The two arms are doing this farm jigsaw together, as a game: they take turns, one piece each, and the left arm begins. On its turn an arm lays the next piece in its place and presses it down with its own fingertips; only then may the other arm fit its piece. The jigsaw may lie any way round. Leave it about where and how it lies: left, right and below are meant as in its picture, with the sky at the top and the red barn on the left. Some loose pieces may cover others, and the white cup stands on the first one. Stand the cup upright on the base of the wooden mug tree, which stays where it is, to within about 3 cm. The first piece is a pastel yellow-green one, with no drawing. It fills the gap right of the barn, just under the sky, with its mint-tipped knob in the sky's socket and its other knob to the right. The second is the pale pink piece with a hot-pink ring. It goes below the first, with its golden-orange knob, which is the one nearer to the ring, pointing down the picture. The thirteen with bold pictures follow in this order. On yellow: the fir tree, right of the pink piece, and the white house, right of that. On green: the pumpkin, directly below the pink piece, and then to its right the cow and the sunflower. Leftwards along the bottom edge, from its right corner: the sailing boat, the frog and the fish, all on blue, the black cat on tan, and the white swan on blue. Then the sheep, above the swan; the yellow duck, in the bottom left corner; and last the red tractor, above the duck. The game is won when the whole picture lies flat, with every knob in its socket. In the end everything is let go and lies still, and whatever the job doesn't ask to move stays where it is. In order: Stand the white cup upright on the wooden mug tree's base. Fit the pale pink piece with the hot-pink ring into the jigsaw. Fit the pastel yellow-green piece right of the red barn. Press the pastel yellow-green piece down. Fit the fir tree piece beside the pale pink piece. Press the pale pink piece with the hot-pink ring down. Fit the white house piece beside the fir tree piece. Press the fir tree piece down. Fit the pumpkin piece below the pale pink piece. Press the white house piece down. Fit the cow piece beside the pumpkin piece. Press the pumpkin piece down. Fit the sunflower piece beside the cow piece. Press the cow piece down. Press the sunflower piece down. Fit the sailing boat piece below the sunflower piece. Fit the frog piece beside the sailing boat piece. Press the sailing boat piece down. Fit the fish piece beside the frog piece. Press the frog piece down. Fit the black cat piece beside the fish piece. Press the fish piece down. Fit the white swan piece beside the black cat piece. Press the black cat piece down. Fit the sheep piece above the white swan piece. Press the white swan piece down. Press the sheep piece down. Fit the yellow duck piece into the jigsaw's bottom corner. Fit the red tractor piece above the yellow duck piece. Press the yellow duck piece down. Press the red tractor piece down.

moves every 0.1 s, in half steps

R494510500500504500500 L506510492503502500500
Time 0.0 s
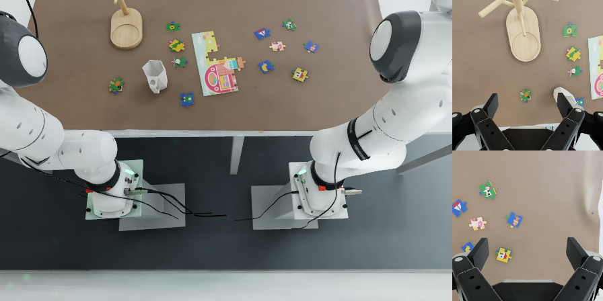C570 R615638460501599512599500488087e600594335 L399643450503600500600497494088e395594331

R490520498500510500500 L511520482503506500500
R480538496499518501500 L525540465508512501500
R469554495497526500500 L534554448513516499500
R472548495500522500500 L529546445513516499500
R471552494500524497500 L531548433514516498500
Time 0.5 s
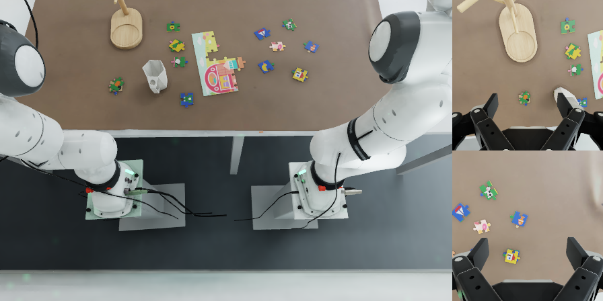C570 R611645460501600509597502477087e599594335 L404651447502600503599498488088e395593325

R474554491500528497500 L531550427516518497500
R470558487500532497500 L539558423519520497500
R478544487500524497500 L531548435514516498500
R477546483502524496500 L531550433516516497500
R477548483503526497500 L532552434516518497500
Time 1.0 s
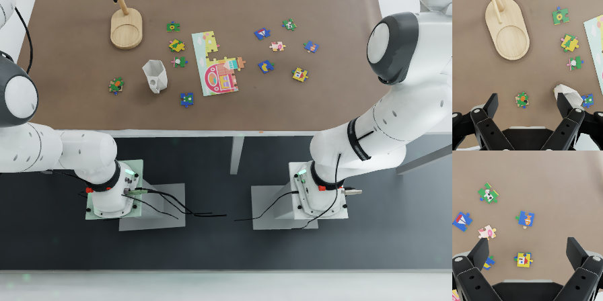C570 R605655459502600507592501462087e598594335 L410660437503600509598499478088e395593311

R471556483503532497500 L537560430517520495500
R477544480503524497500 L531548441514516495500
R476544479502526496500 L532548437514516495500
R473546478500528497500 L534550436516518494500
R470552478501532499500 L538556432519520494500
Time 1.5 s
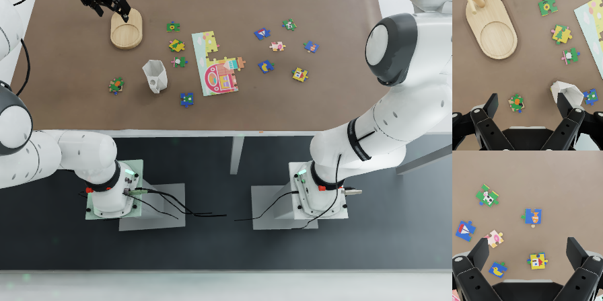C570 R600665458503600505584501446087e598594335 L416671428506599514595499468088e394594300

R477540483503524497500 L531546441517516495500
R477546483503526497500 L529546437517516495500
R474550483503528497500 L531548435516518494500
R469558482501532499500 L535554431517520493500
R463570482501536499500 L537558430517520493500
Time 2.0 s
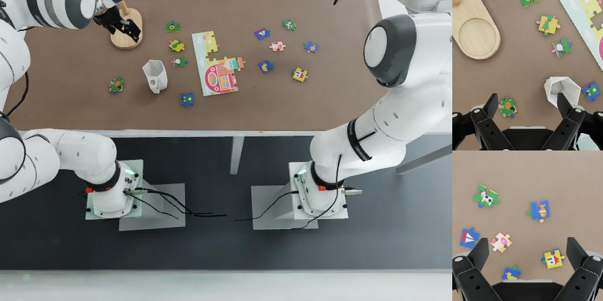C570 R594676456503600503573500432087e597594335 L423681419510598520591499458088e392597290

R460578485501540499500 L537556430520520493500
R465570488501536499500 L529544439519516494500
R465574491501536499500 L525536446516514494500
R464576492500538500500 L521530452516514494500
R468568494501534499500 L518524460513512494500
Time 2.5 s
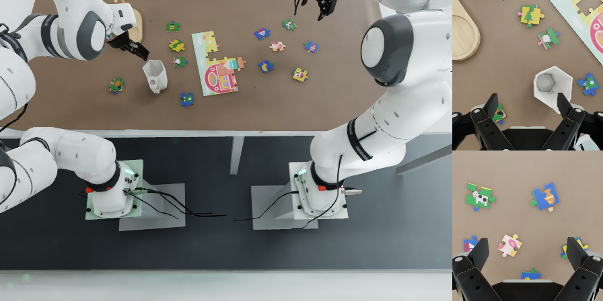C570 R587690454503600501555500416087e596594337 L429691410515596524587499450088e388600282

R463572495500536500500 L513518467512510495500
R461576495501538501500 L510512472512508495500
R465566496501534501500 L508506479510506496500
R463572495501534501500 L507500483510506496500
R461574495501536501500 L504496489507504496500
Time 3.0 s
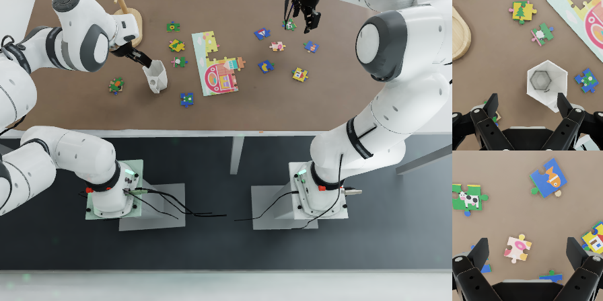C570 R580703453502600500535499406087e594596341 L430694406517595526585500447088e386602279

R465562496503532503500 L503494492507502496500
R466558495503530503500 L502492493507502496500
R469550495503528503500 L502492493507502496500
R472544495503526503500 L502492493507502496500
R478530496503518503500 L499494493506502498500
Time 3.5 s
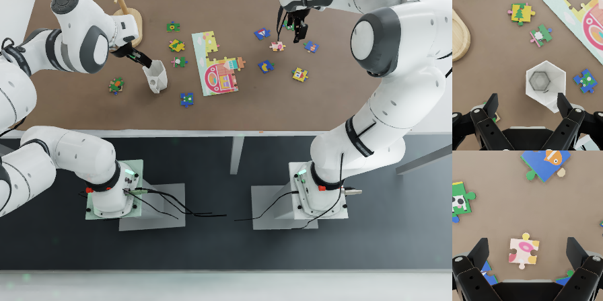C570 R575714452502600499519499402087e593598345 L431694406518595527584499446088e386603278

R479526497503514503500 L499496493
R482522497503514503500 L499498496
R483522499503514503500
R482522497503512503500
R483518499503510503500
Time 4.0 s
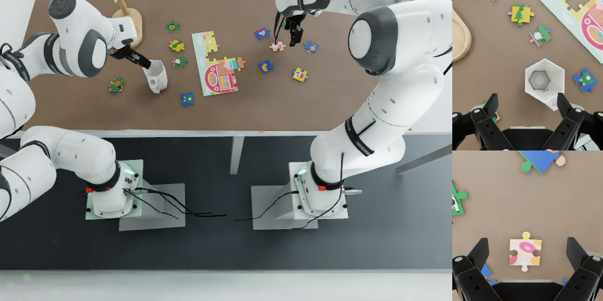C570 R573718451502600499512499401087e593598347 L430693405519594529584500446088e385604275

R483518499503510503500 Le511496504
R486518499503510503500 Le513496502
R486518499503510503500 L498502504
R489514499503508503500 L494500505
R489510499503506503500 L494500505
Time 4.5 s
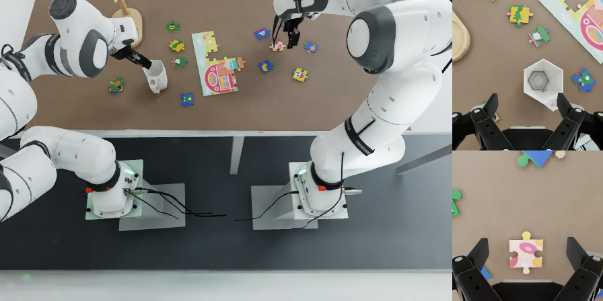C570 R572720451502600499508499400087e592599348 L431693405519594529584500446088e386604275

R492504499 L497500505
R492502499
R492502499
R492502499
R493502498
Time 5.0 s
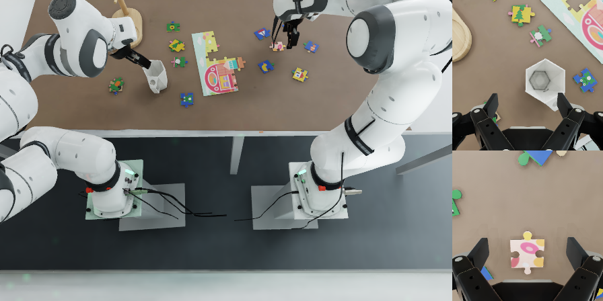C570 R571721452501600500507500400087e592599349 L430693405518594529584500446088e387604275

R493500498
R496498498
R499498499
hold
hold
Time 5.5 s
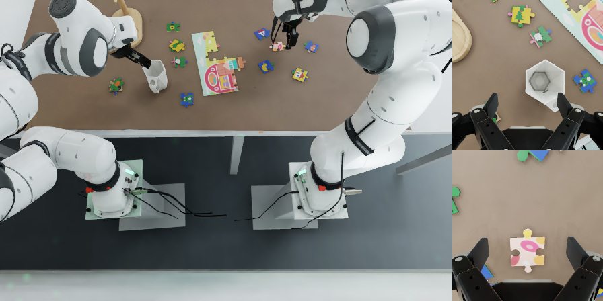C570 R570721451500600500506500400087e592599348 L431693406519594529584500446088e387604275

hold
hold
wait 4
R492498497 L511502498
R480500496 L524504497
R468510494 L540508497501502501500
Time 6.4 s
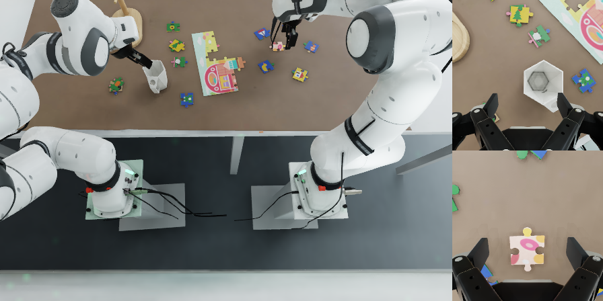C570 R569721451500600500507500400087e592599349 L432694405518594528584500445088e387603276

R458522495 L555512499
R466534495 L555516502501502499500
R477546499 L551518503
R490546504 L535522506
R497544508 L524522506
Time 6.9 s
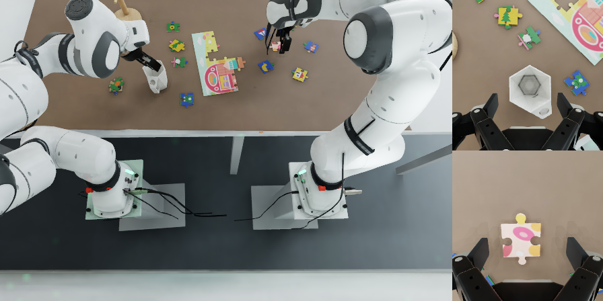C570 R564726449500600501506501400087e591600349 L439696404518594527582500443088e388602279

R499536511 L517522507
R499528511 L512522505
R499522511 L511522504
R501518510 L510524502
R501518510 L510526499
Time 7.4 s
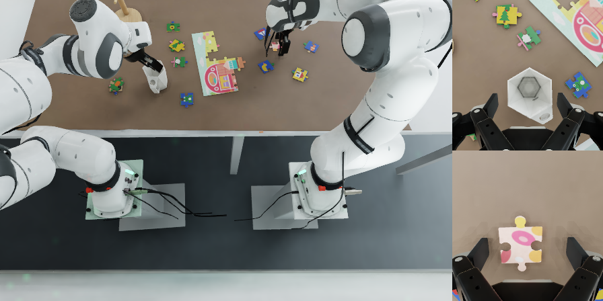C570 R564728449499600501506501400087e591600351 L439699405518595527582500443088e389600282

R501518510 L509528498
R501520510 L509528498
R501520510 L507528496
R501522507 L507528496
R501522507 L506528498
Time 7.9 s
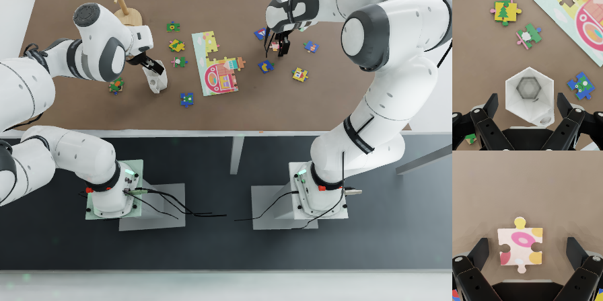C570 R564730449499600501506501400087e591601352 L439703405518595527583500444088e389599285

R501518507 L507526499e506496510
R502516509 L507526499e506496510
R502514509 L504522499
R502514509 L499520501
R502514509 L497516503
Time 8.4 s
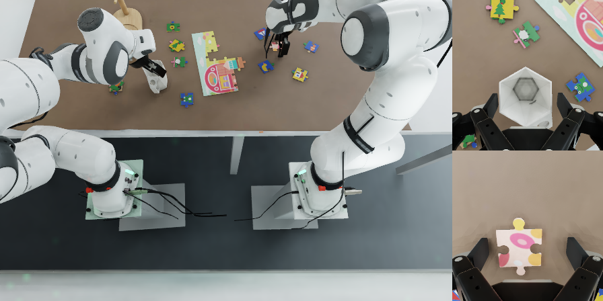C570 R564730449499600501506501400087e591601352 L441706405519595526583499444088e390598286

R502512509 L496514504
R502512509 L497512503506500500477
R502512509 L497510503506500500477
R502512509 L496508501506500500478
R502512509 L496508501506498500491
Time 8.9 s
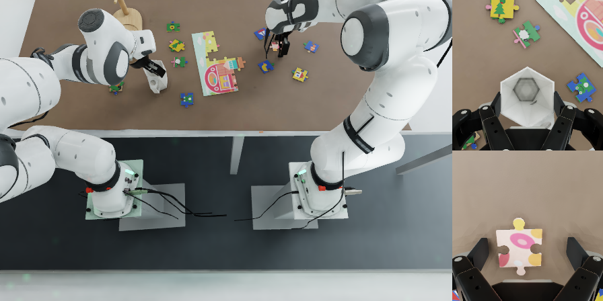C570 R564730449500600501506501400087e591601352 L441706405519594527583499444075e391598287

R502512509 L496508501506498500491
R502512509 L497508500504498502491
R502512509 L496508498
R502512509 L495508497
R502512509 L493508495
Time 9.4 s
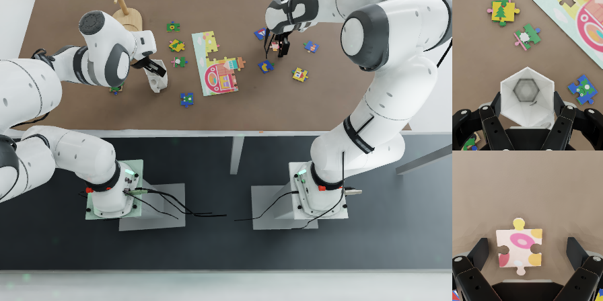C570 R564730449500600501506501400087e591601352 L441706406519594529583500444075e391598287

R502512509 L493508495
R502512509 L493508495
R502512509 L493508495
R502512509 L493508495
R502512509 L493508495
R502512509 L493504495
R502512509 L493498495
R502512509 L493490495
R502512509 L493484495
R502512509 L493478495
R502512509 L493472495
R502512509 L493466495
R502512509 L493460495
R502512509 L495458494
R502512509 L496458496
R502512509 L498460494
R502512509 L498462494
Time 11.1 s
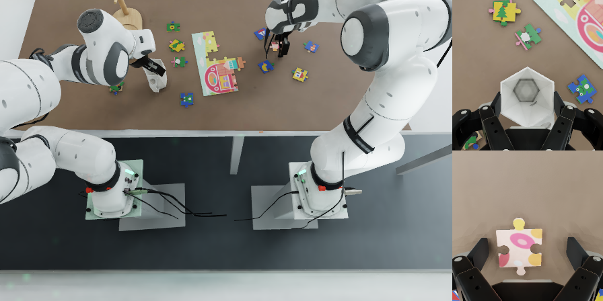C570 R564730449500600501506501400087e591601352 L441705406519594528583500444075e391599286

R502512509 L498464494
R502512509 L497466497
R502512509 L497466497
R502512509 L496470496
R502512509 L496480496
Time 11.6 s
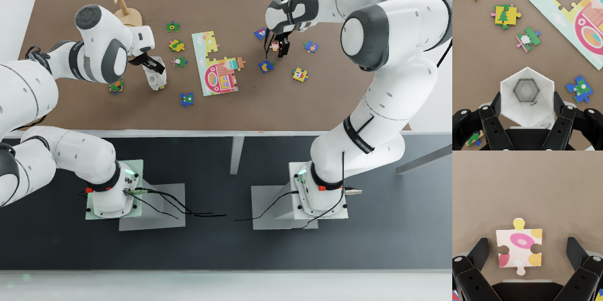C570 R564730449500600501506501400087e591601352 L441701406519594529583500445075e390600283

R502512509 L496492496
R502512509 L497502497
R502512509 L499506499
R502512509 L500508500
R502512509 L500508500
R502512509 L500508500
R502512509 L500508500
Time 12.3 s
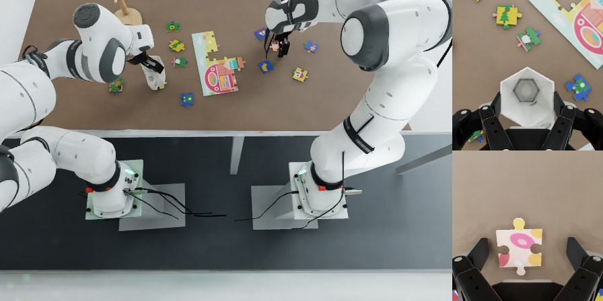C570 R564730449500600501506501400087e591601352 L440700405518594529583501445075e390601281

R502512509 L500506500
R502512509 L501504501
R502512509 L503504503
R502512509 L501502504
R502512509 L501502504
R501496510 L495500515
R499478511 L488498526499498499490
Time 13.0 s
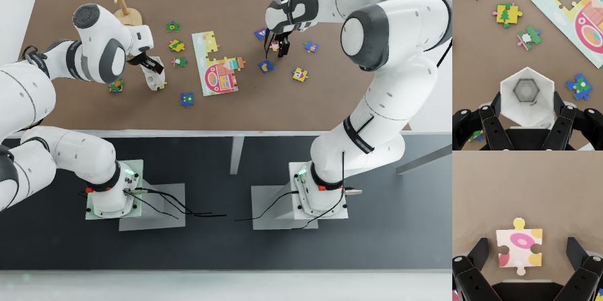C570 R564730449500600501506501400087e591601352 L439701405518594529584501445075e390600282

R499478511 L473498551499494499490
R499480508 L460498573501490499490
R501482504 L453498589500490500490
R501484501 L453500598500490500490
R503484500 L454500599500490500490
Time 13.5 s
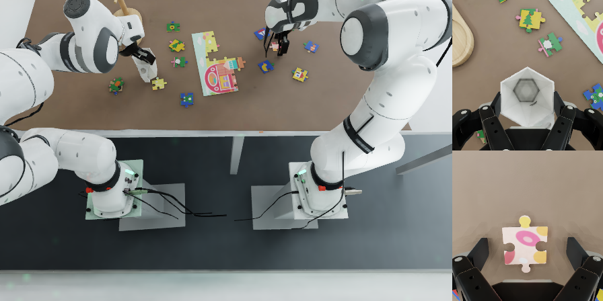C570 R564729450499600501506501400087e590601352 L431700415516594530588500453075e393597289

R503484500496498498469 L455500601500490500490
R503486500496498498469 L455502601500492500490
R501488499499498499469 L454502599500492500490
R501494499500498500485 L470500577
R500498497500498500482 L470500577500494500490
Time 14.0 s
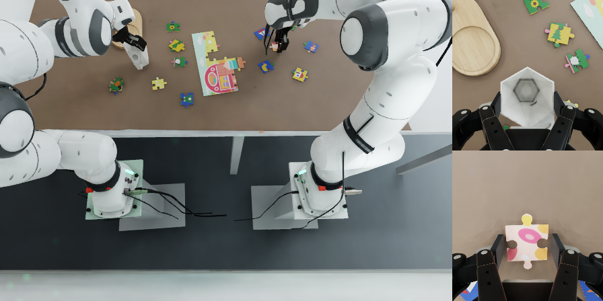C570 R564728451500600500506500400056e590601352 L421701430514594531592500460075e396594303

R502498496500498500482 L465500581500494500490
R502498496500498500482 L458498591500492500490
R502498493500500500494 L469498573500494500490
R502498493500500500494 L468500579500494500490
R502498493500500500494 L467502583500492500490
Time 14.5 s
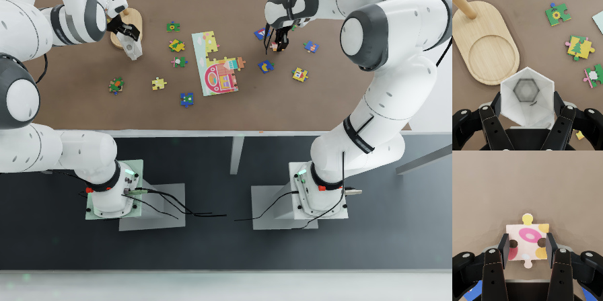C570 R564727451500600500507500400044e590601352 L414701441512594531594500465075e396593314

R502498493 L464500586503490500490
R502498493 L457502594501488499490
R502498493 L459504592501488499490
R502498493 L471502576501492499490
R502494493 L477504571500492500490
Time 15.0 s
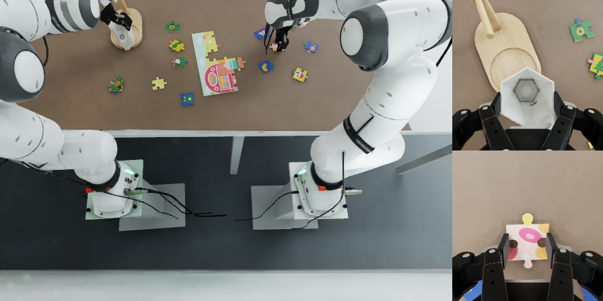C570 R564727451500600500507500400044e590601352 L405701453509594532596500472075e396593325

R502490493 L483502563501492499490
R502490493 L488500553501494499490
R502480493 L492504545
R500472494 L493508538
R500474494 L497506530503498500490
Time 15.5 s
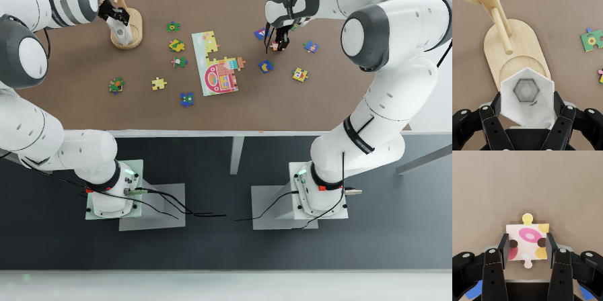C570 R564725451501600500507500400044e590600351 L401703460509594532597500475075e395594331

R502472496 L500506524
R500474497 L504504520
R500476497 L506502516
R499480499 L506500516
R499486499 L506502516
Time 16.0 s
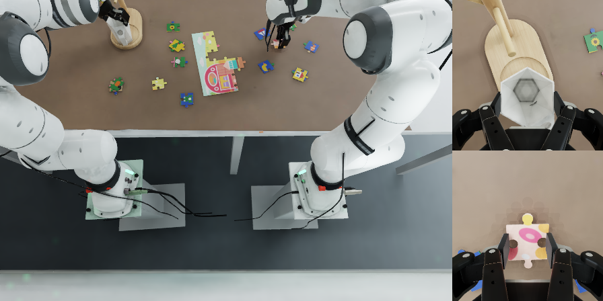C570 R564722450501600500507500400044e591599349 L401704460508594532597500475075e395594333

R497490500 L508504515
R497492500 L508506515
R497494500 L508508515
R497494500 L508508515
R497494500 L508510515
R497494500 L508510515
R497496500 L508512515
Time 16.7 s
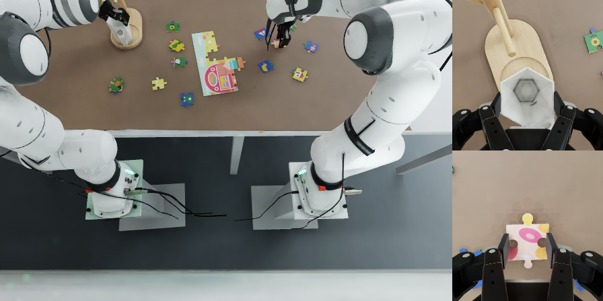C570 R564721450501600500507500400044e591599348 L401704460508594532597500475075e395594333

L508512515
L508512515
L508512515
L508512515
L506512513
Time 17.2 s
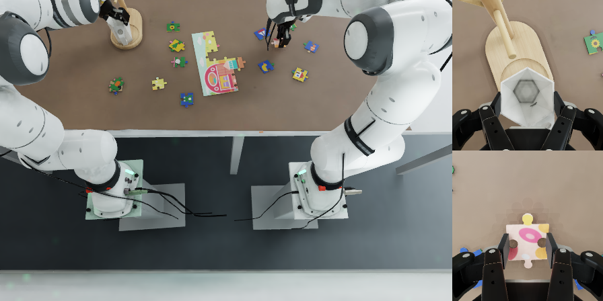C570 R564721450501600500506500400044e591599348 L401704461508594533597500475075e395594333

L506512510
L507512507
L505512506
L505514506
L504514504
L504514504
L504514504
L504514504
L504514504
L504514504
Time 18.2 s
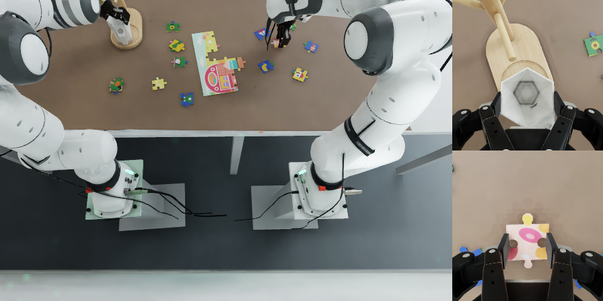C570 R564721450500600500507500400044e591599348 L401704462508594534597501475075e395595334

L504514504497500500514
L504514504497500500513
L505514503497500500513
L504510504497500500505
L504496504
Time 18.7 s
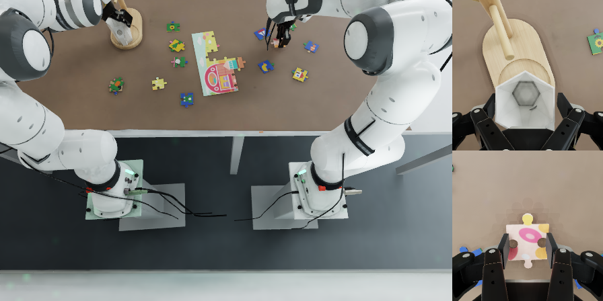C570 R564721450500600500507500400044e591599348 L401708462508594533597500475088e395595336

L503484503
L501480499
L501486492
L499490487
L498494486
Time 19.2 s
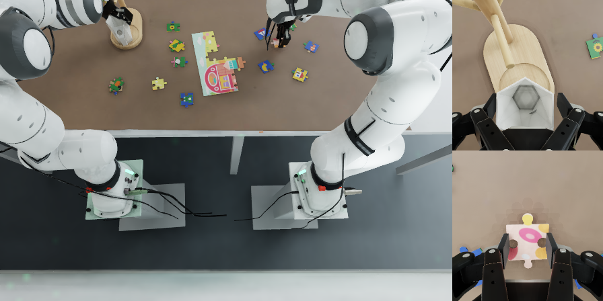C570 R564721450500600500507500400044e591599348 L402706464508594534597500475088e395595337

L498494486
L498492489
L499494490
L496490490
L496488490
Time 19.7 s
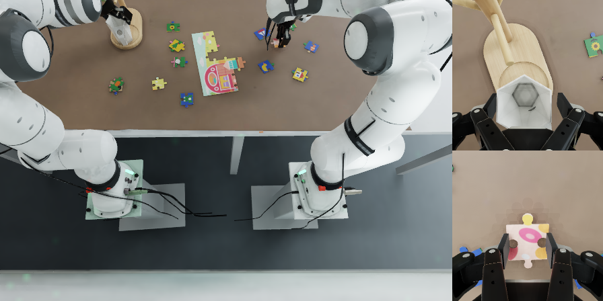C570 R564721450500600500507500400044e591599348 L402705463508594533597500475088e395595335

L495476486
L494468481
L494452476
L493442471
L502452469499498501500
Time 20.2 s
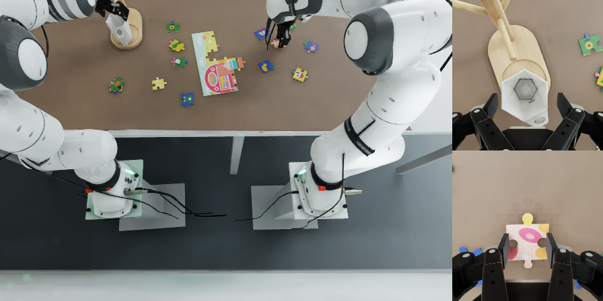C570 R564721450500600500507500400044e591599348 L401697460508594532597500475088e395594329

L509466465496494501500
L530484449491488502500
L548498436489484502500
L542504447491488502500
L545504442490488501500
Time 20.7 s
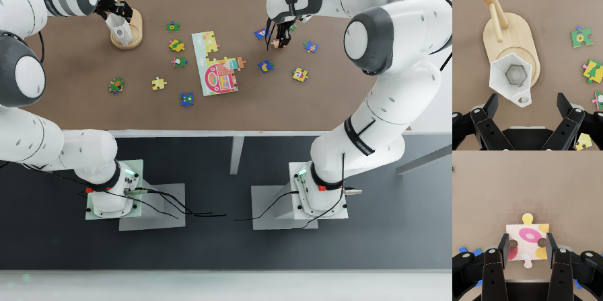C570 R564721450500600500507500400044e591599348 L407693451504596527599500483088e397593321

L547504435487486501500
L553506427486482502500
L542504444490488501500
L545504442490486501500
L546508438489486499500
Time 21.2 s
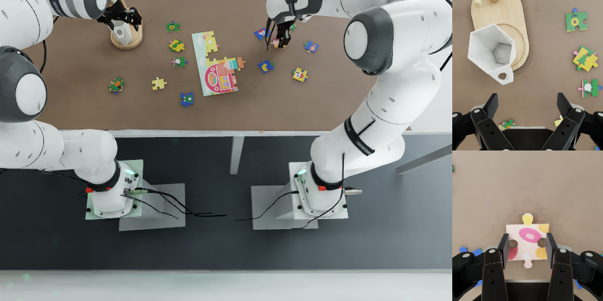C570 R564721450500600500507500400044e591599348 L415694440501598518600500493088e399593315

L557510428486482499500
L549508444490488501500
L552512444489488499500
L553518440487486498500
L561524430486484496500
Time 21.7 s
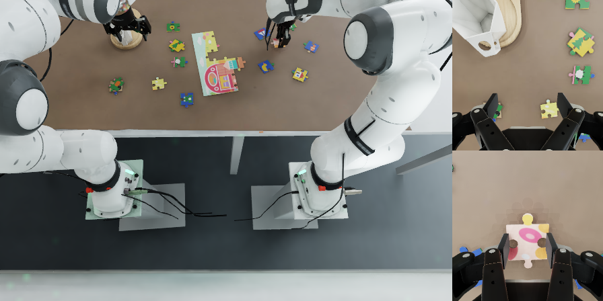C570 R564721450500600500507500400044e591599348 L423696429497600509600502504088e400593311

L552520447490488495500
L553532448492488494500
L553546448491488492500
L553556445489488491500
L547568456492490491500
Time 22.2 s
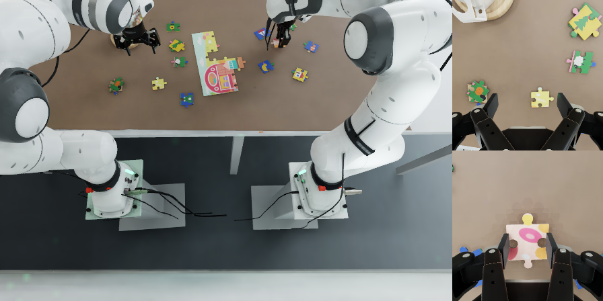C570 R564721450500600500507500400044e591599348 L430703419495600502599504512088e401593310

L540572473495494491500
L535572488498496489500
L533558501498498489500
L532554506498498489500
L533550511501498489500
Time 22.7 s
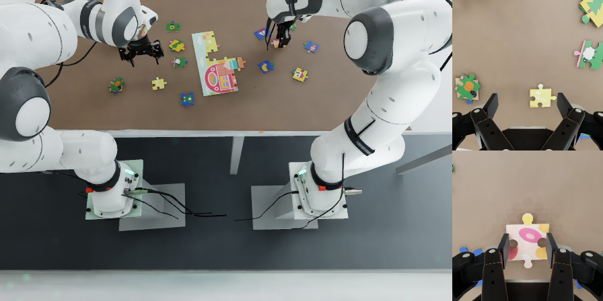C570 R564721450500600500507500400044e591599348 L430711414495600500599505514088e402593312

L532548512501500489500
L531546510501500489500
L529542512499500490500
L529538512499500490500
L529538512501500492500
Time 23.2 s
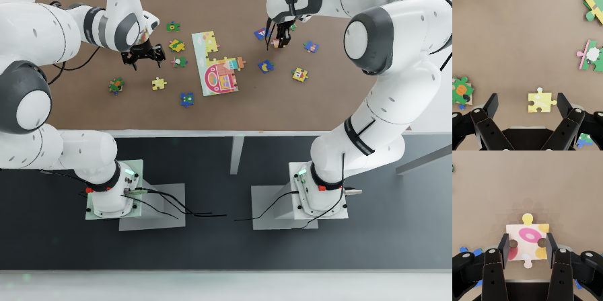C570 R564721450500600500507500400044e591599348 L431716414496600499599504515088e402593315

L528538513501500492500
L526534512501500492500
L525528513501500492500
L523524514501500492500
L523520514502500493500
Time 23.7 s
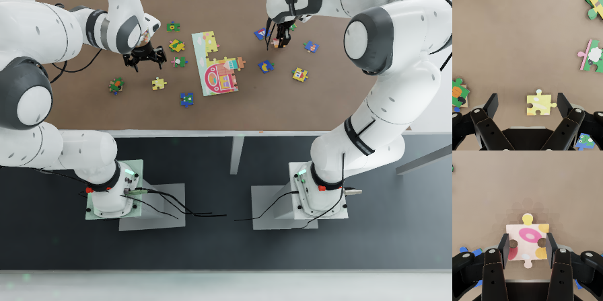C570 R564721450500600500507500400044e591599348 L432718414497600499599503515088e402593317

L523518514502500493500
L522518510502500493500
L518514505499500493500
L513506502
L507500502
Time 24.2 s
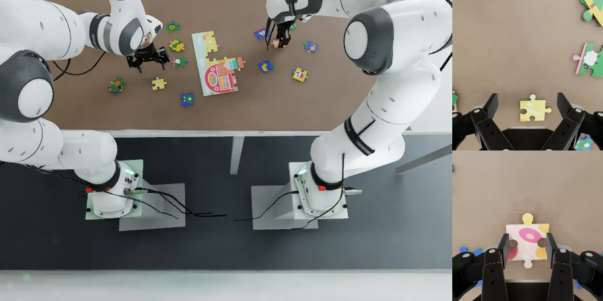C570 R564721450500600500507500400044e591599348 L434721415500600500599500515088e402593320

L503494503
L500492503
L500492503
L499494501
L497496500
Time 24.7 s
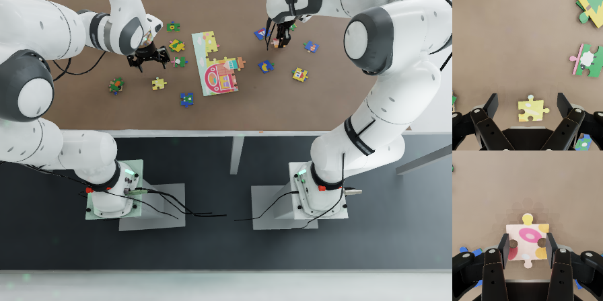C570 R564721450500600500507500400044e591599348 L435721416500600500599500515088e402593320

L496496498
L497498497
L497498497
L499498496
L499498496
L502494487
L506490479
L514492461
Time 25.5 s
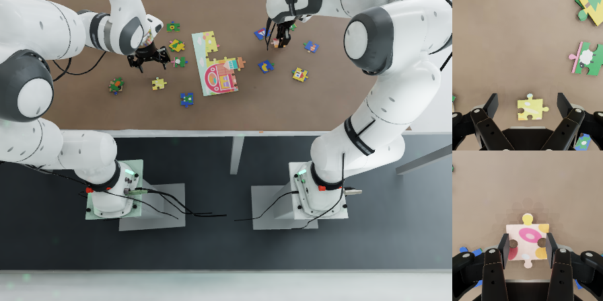C570 R564721450500600500507500400044e591599348 L436721415501600499599499514088e402593320

L520492445
L518506436
L514518434504498504500
L503520446505496506500
L498526467507496505500
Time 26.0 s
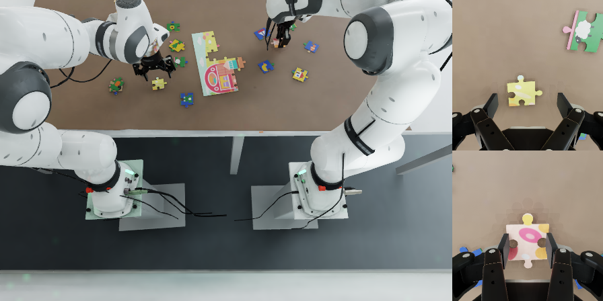C570 R564721450500600500507500400044e591599348 L441723407501600497599499513088e402593316

L493530483508494503500
L492530491507494502500
L493530495507494502500
L496530498504496502500
L497526500504496502500
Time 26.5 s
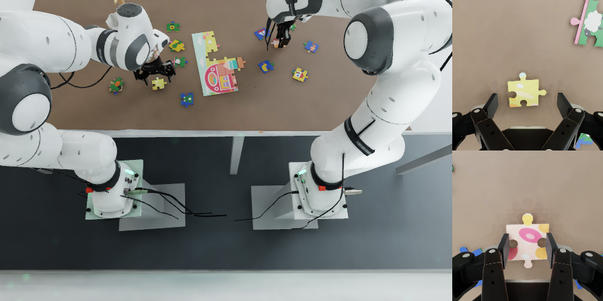C570 R564721450500600500507500400044e591599348 L440726404501600498599500513088e402593316

L499524501
L500522503
L500522503
L500522503
L500524503
